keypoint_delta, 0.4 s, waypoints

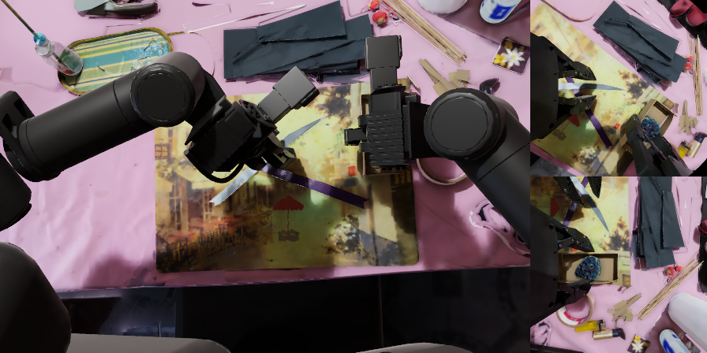R 61 813 157, -1 99 15, 100 0 3, 68. L -115 811 148, 16 98 12, 63 -1 -78, 39. Camera 847, -17 98 11, 99 17 0

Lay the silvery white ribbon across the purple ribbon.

R500500500511500500489500500 L497518503503499496497499503
